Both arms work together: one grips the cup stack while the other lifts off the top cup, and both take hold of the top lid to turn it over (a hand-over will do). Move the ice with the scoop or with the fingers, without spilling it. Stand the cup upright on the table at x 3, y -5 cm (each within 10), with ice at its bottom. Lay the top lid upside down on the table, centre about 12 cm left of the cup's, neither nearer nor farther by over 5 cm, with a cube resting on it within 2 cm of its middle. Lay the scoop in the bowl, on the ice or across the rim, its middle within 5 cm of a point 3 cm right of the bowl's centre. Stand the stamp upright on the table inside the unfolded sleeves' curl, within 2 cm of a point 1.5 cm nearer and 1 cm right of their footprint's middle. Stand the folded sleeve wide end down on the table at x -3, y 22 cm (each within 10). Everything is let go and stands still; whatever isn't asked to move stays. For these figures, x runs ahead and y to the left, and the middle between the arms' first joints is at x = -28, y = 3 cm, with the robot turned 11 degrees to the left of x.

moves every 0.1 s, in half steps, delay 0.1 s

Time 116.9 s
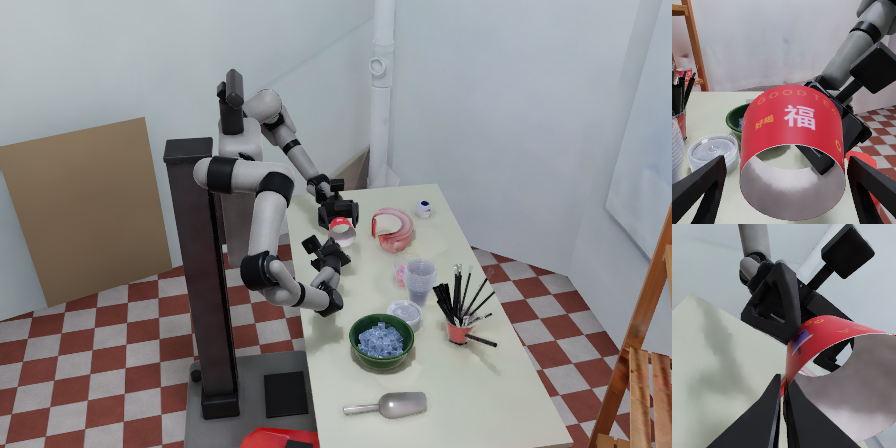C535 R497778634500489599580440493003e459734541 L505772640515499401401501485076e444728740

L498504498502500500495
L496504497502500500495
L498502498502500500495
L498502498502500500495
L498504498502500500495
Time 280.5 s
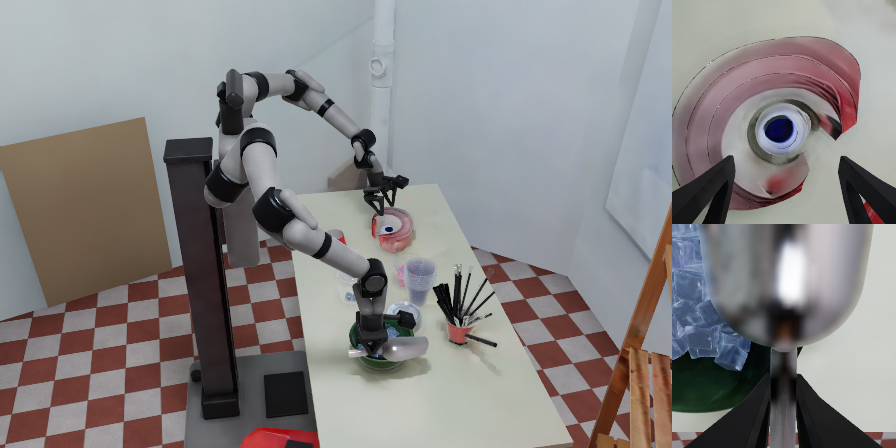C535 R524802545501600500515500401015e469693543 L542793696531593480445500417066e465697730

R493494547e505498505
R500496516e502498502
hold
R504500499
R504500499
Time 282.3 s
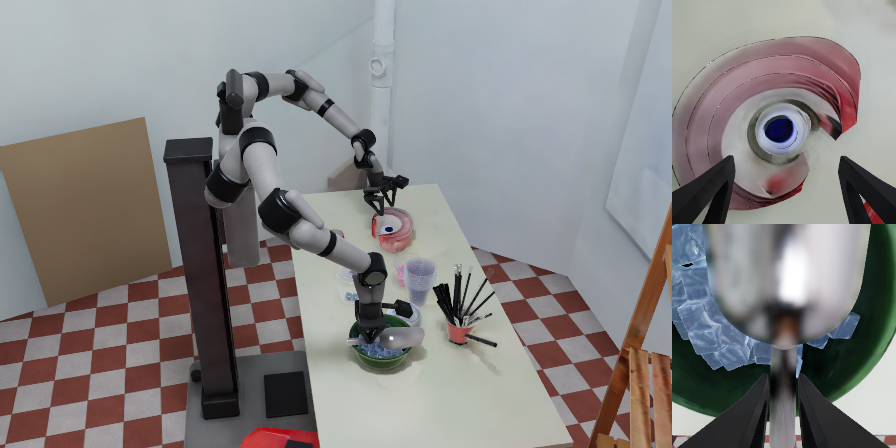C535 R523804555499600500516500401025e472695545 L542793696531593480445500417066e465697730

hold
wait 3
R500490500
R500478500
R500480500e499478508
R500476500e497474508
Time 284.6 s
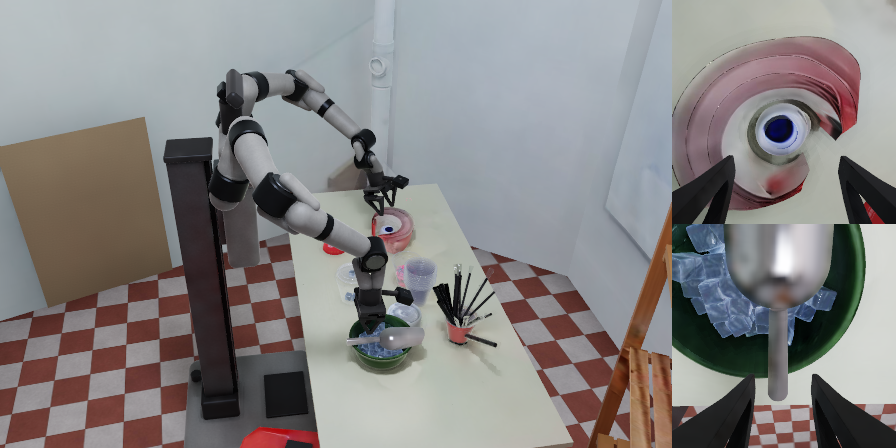C535 R523792554498600498516498401035e469686547 L542793696531593480445500417066e465697730

R504498503
R504498503
R504498503
R504498503
hold
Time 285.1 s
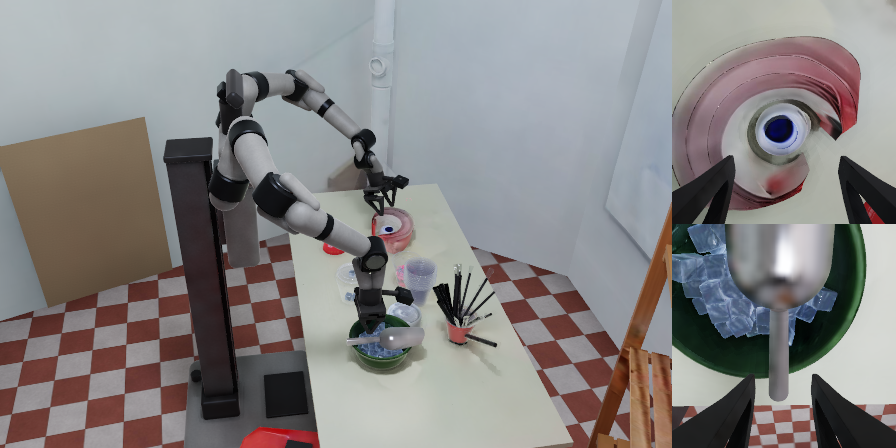C535 R523792554498600498516498401035e469686547 L542793696531593480445500417066e465697730

hold
hold
hold
hold
hold
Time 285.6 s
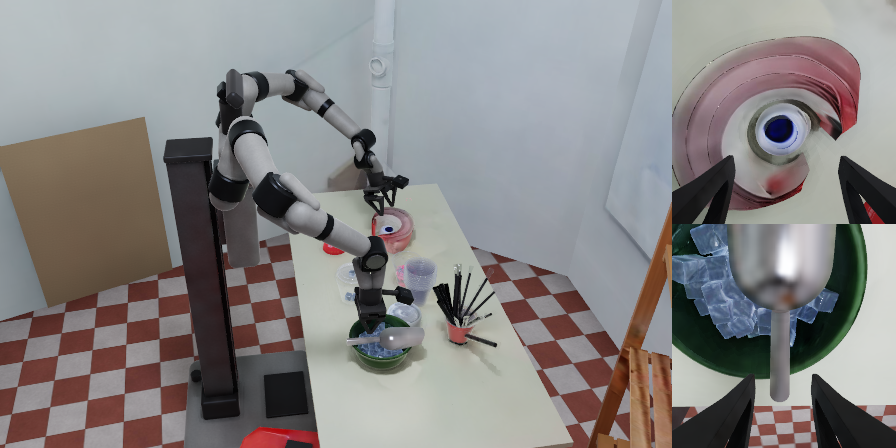C535 R523792554499600498516499401035e469686547 L542793696531593480445500417066e465697730

done
